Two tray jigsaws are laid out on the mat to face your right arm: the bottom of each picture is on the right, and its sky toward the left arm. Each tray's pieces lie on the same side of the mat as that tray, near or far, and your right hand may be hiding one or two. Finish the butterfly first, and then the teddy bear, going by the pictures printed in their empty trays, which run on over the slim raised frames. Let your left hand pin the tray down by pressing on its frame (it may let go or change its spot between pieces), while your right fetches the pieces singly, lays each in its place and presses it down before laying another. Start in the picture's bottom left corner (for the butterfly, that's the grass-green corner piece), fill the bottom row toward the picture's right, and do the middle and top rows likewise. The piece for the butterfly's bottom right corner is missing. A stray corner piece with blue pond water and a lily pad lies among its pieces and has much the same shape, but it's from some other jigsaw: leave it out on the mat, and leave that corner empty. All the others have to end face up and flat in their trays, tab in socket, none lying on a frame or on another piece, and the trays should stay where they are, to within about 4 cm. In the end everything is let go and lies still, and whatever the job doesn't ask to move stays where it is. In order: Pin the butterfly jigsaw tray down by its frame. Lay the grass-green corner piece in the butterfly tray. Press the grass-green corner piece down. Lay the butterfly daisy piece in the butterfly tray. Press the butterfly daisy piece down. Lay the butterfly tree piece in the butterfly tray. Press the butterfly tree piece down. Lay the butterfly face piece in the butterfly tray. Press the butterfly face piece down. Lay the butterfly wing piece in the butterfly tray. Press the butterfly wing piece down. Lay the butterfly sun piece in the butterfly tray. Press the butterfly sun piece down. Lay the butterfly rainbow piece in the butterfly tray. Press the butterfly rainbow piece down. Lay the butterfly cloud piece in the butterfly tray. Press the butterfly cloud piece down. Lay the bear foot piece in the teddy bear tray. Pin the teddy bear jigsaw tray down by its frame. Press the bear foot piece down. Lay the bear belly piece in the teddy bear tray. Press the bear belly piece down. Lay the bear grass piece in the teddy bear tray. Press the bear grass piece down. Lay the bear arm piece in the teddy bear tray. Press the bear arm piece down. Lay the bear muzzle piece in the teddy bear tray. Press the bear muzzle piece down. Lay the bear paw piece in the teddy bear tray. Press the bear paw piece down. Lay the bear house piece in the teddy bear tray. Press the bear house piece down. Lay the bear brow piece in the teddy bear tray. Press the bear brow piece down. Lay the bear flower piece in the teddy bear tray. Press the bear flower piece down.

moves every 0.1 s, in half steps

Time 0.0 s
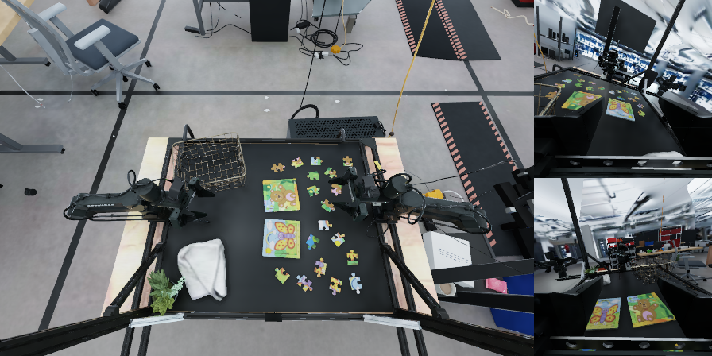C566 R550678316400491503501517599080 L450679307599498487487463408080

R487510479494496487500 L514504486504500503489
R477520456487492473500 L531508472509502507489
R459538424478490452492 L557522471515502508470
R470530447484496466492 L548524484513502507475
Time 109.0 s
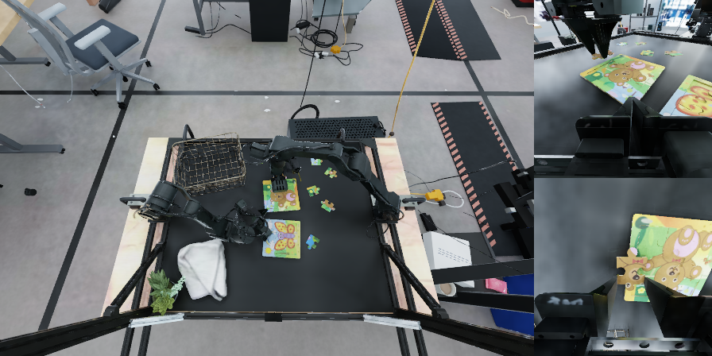C566 R507723347501600500508500400040 L497727316568538563568500427000

R505516391498514502500
R506520429500510502500
R503522455500506500500
R502516482
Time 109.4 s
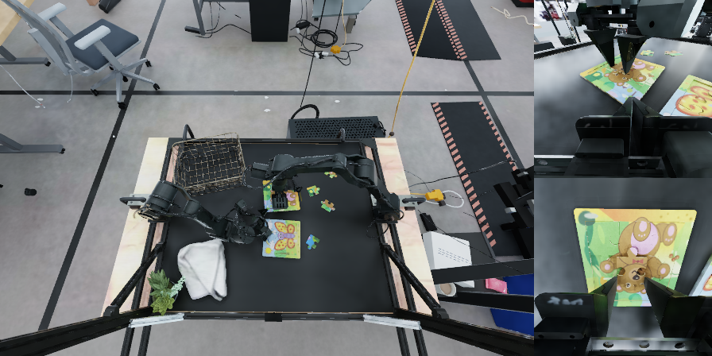C566 R508727333500600500503500400040 L497727316568538563568500427000

R500510496
R502504498
R502502500
hold
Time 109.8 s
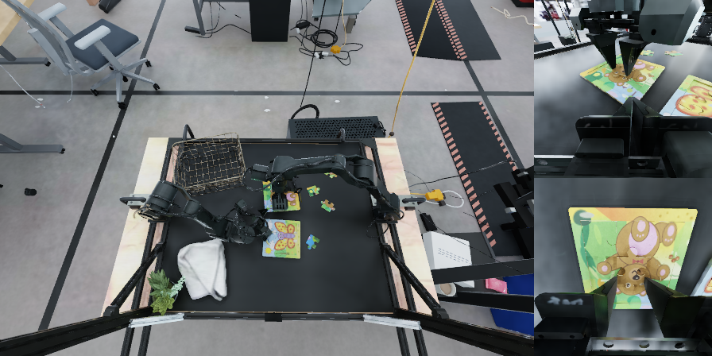C566 R508728333501600500502500400040 L497727316568538563568500427000

hold
hold
R500500500500500500514
R500500500500500500507
R500496500
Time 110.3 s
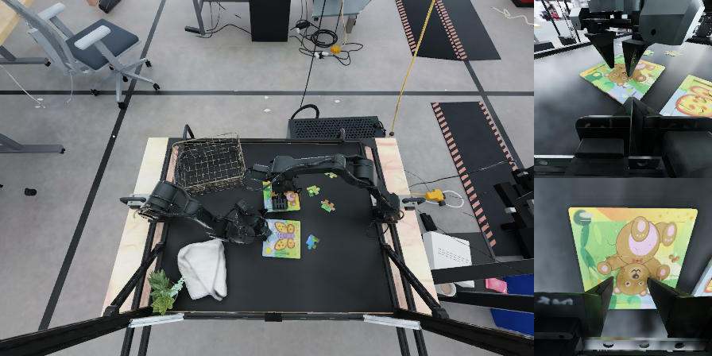C566 R508728333501600500502500400048 L497727316568538563568500427000

R500492500
R508492501500500500475
R518496502500500500475
R518504502500500500469
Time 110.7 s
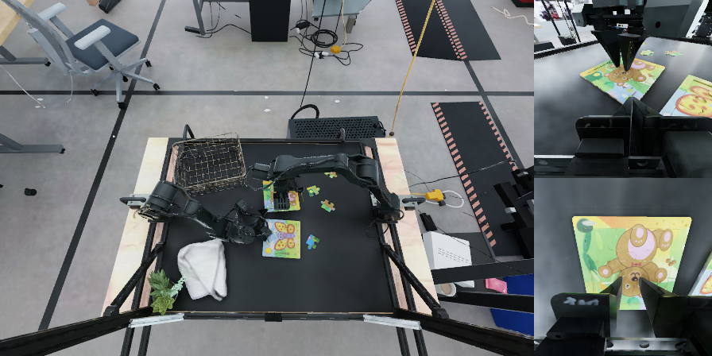C566 R510727333501600500502500400020 L497727316568538563568500427000

R512508503500500500482
R508510501500500500492
R508512499
R504508498
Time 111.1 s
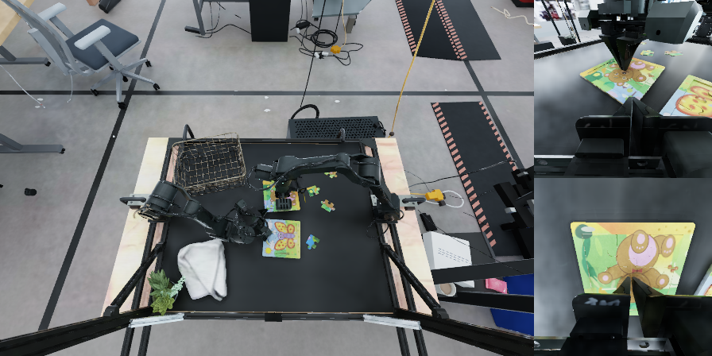C566 R511728333500600500502500400004 L497727316568538563568500427000

hold
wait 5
R500496500
R500490500
R515482506500480500506
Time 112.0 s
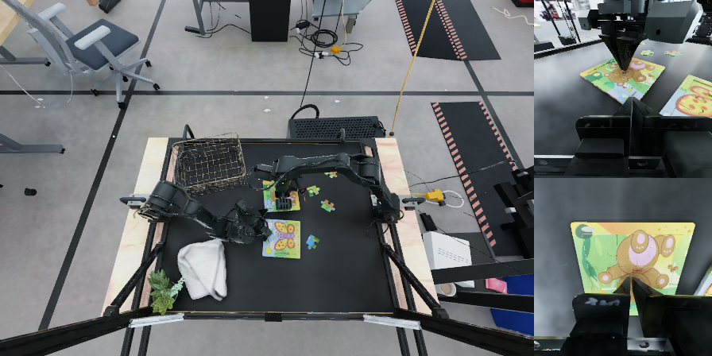C566 R512728333501600500503500400005 L497727316568538563568500427000

R528476513502460500506
R559476525502426500515
R585480534504404500512
R597488539504392498519
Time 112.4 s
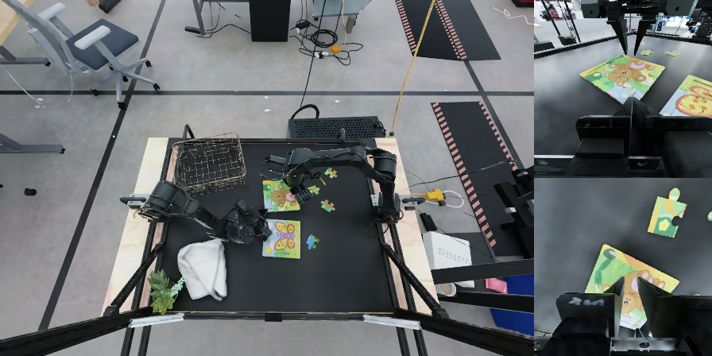C566 R525724338501600500554500416022 L497727316568538563568500427000

R593490539504394500513
R595494539504394500520
R596496541504394500514
R593498539504392498515
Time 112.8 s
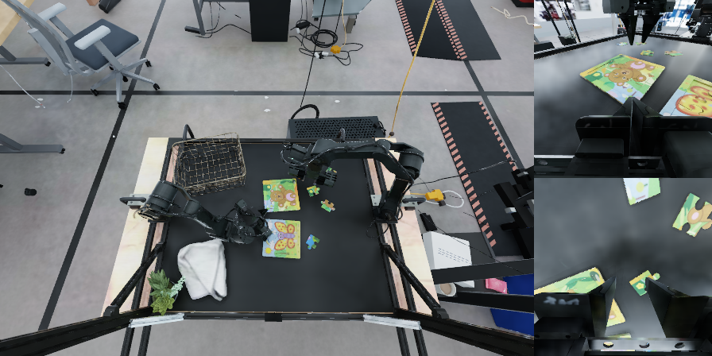C566 R544723346500600501597500475045 L497727316568538563568500427000

R593500539504392498509
R593504539504394498505
R593506539504394498500
R585508536502404500500
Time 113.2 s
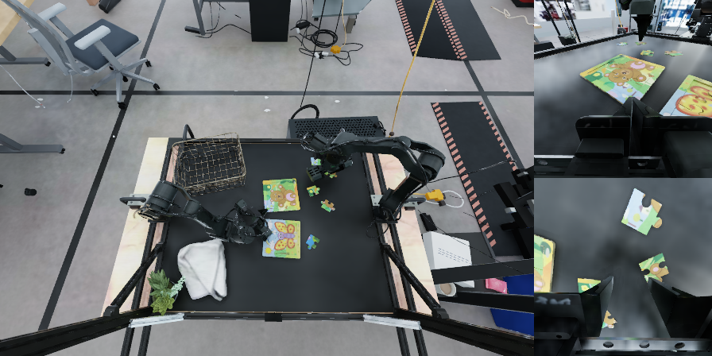C566 R563724353500600501588500547051 L497727316568538563568500427000

R574512531502414500500
R549516520502440500500
R528516513502458500500
R511508507502482500500
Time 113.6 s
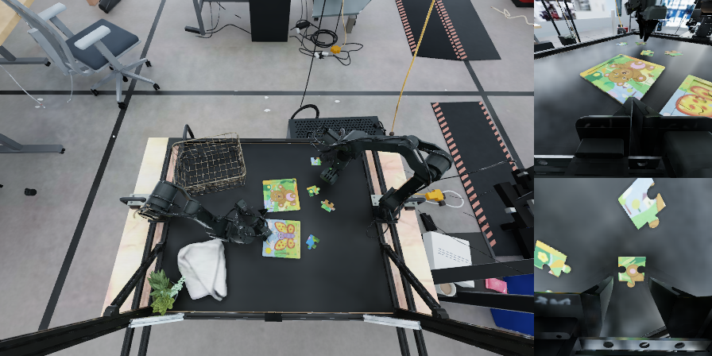C566 R572726357499600501566500576051 L497727316568538563568500427000

R504502503
hold
hold
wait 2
R500504500
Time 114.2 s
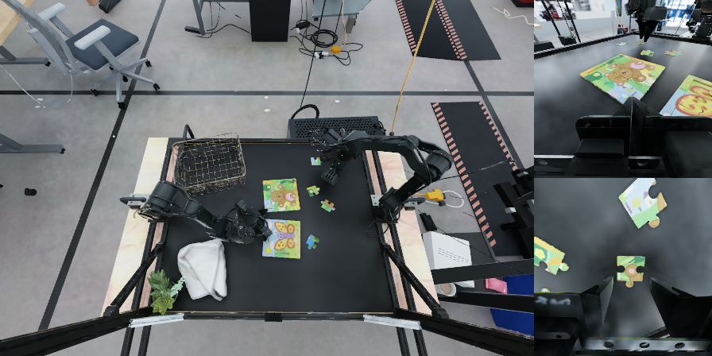C566 R573727357499600501563500578051 L497727316568538563568500427000

R500510500
R500516500
R500518500
R500510500498502500484
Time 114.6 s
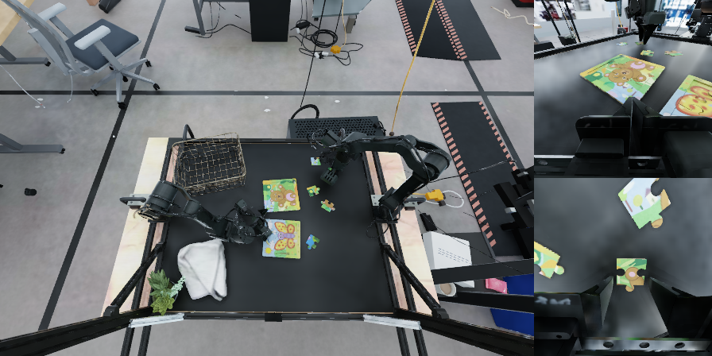C566 R573729357498600501563500577049 L497727316568538563568500427000

R502504498498502500484
R500500498500500500490
hold
R500484498
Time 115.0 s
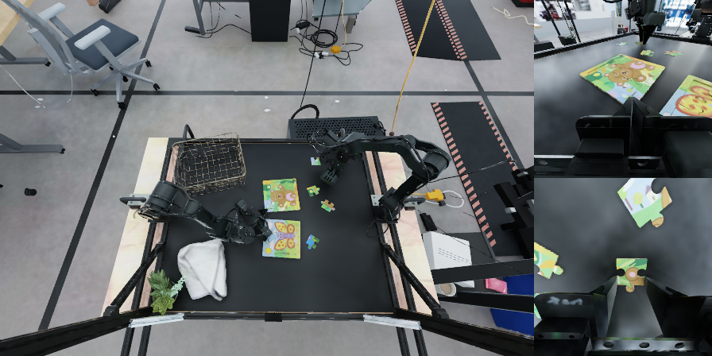C566 R573730357499600501563500577040 L497727316568538563568500427000

R500464500
R500472502500500500506
R502492500
R498500500
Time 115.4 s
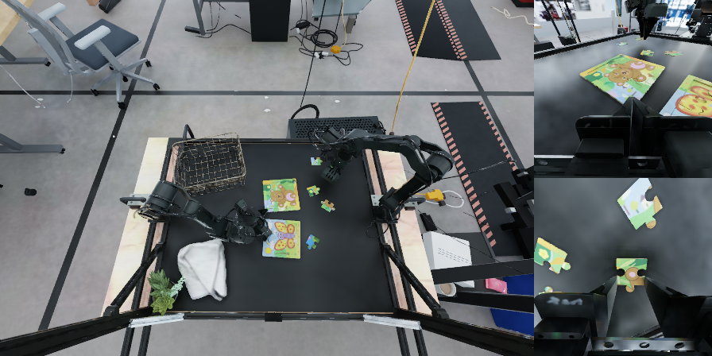C566 R573725357499600501564500577040 L497727316568538563568500427000

hold
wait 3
R481492494500508500500
R462486488500516502500
R425484479500530502500
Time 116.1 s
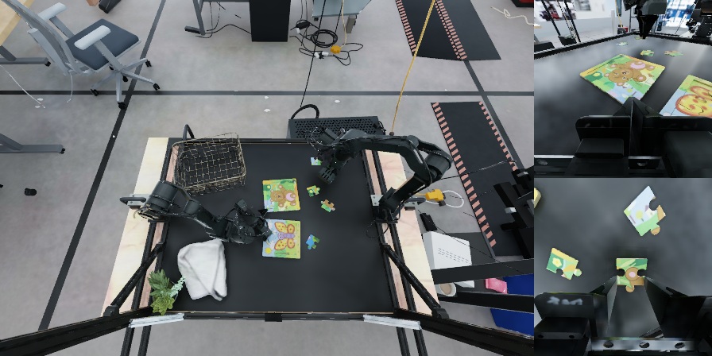C566 R567724356499600501569500572040 L497727316568538563568500427000

R398488472498540502500
R385492467498544502500
R389496467498544502500
R387498465498544502500
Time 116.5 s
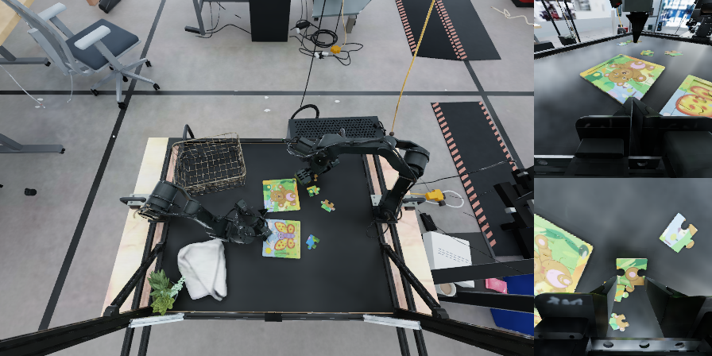C566 R545723349499600501588501548040 L497727316568538563568500427000

R385500467498544500500
R385502467498544500500
R387506467498544500500
R398508470498540502500
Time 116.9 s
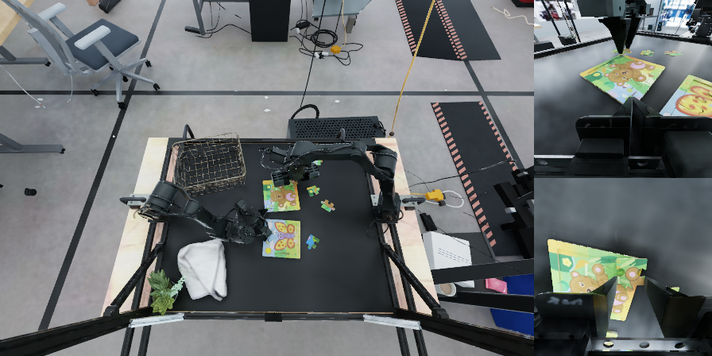C566 R523724343500600501598500520040 L497727316568538563568500427000

R410510474498536502500
R440514483500526502500
R460514487500516500500
R483514494500506500500
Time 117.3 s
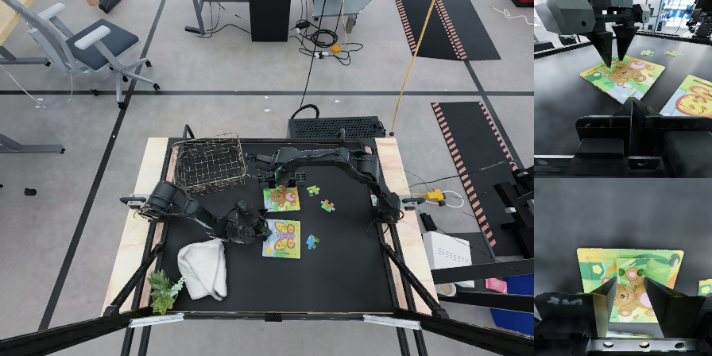C566 R512727340499600501600501504040 L497727316568538563568500427000

R494508499
R502504500
hold
hold
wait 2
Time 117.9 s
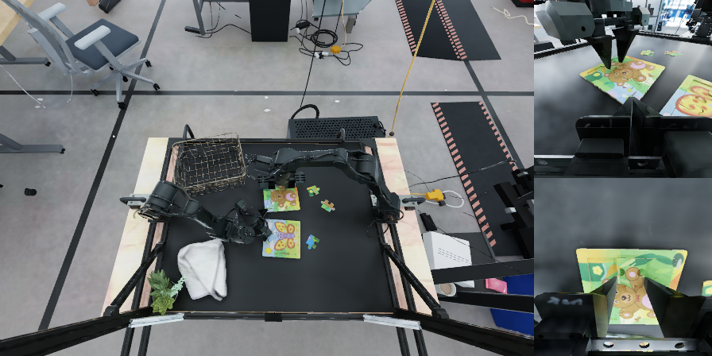C566 R511728339499600501600501503040 L497727316568538563568500427000

R500500500500500500514
R500500500500500500506
R500498500
R500494500
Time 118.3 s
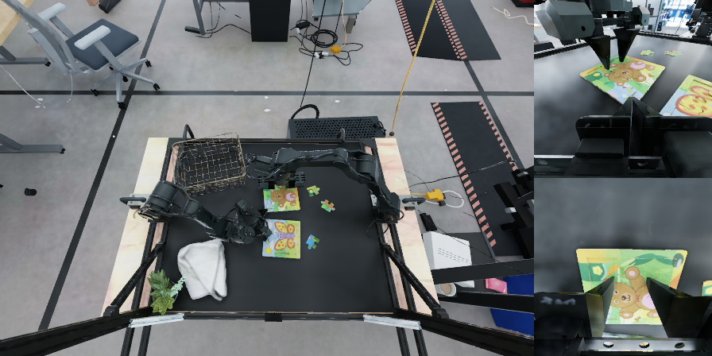C566 R511727339499600501600501503047 L497727316568538563568500427000

R499494508500500500475
R498496516500500500476
R498502516500500500470
R497508512500500500482
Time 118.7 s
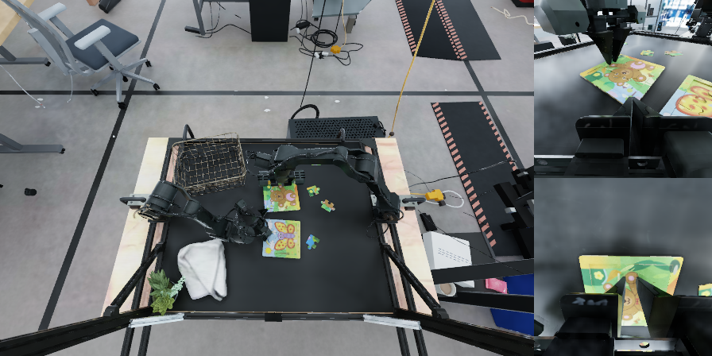C566 R511727342499600501600501503010 L497727316568538563568500427000

R499512506500500500491
R502514502
R504510500
R502504498
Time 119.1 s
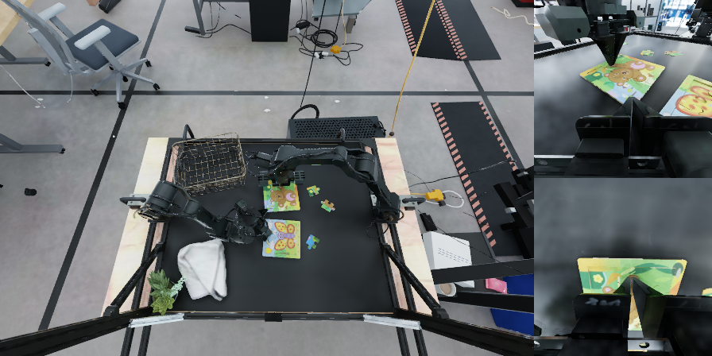C566 R511728343498600501600502503003 L497727316568538563568500427000

R500504500
R502504500
hold
R502504498
R502504500
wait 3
R500496500
R500490500
R516482512500482500508
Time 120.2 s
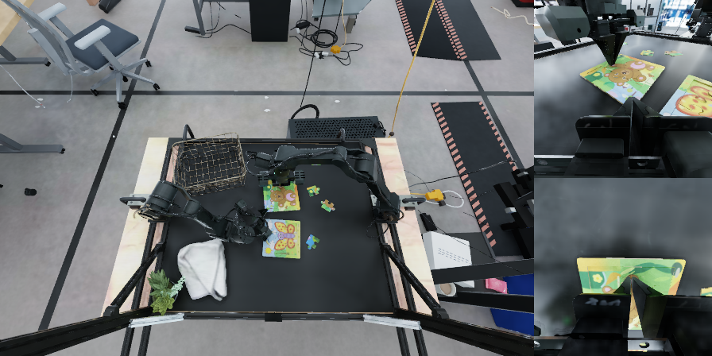C566 R512728343499600501600501505004 L497727316568538563568500427000

R533472524500464502508
R566474548502434504523
R592480563504414503518
R606488574506402503528
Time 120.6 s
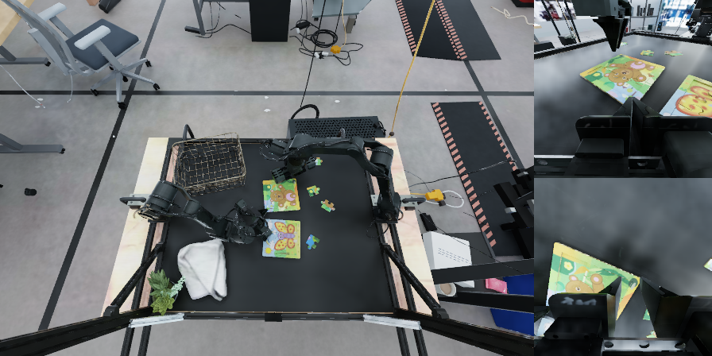C566 R527723353497600500586503550030 L497727316568538563568500427000

R606490574506402503519
R606496574506404503518
R605500572509404505508
R594508565509412505500
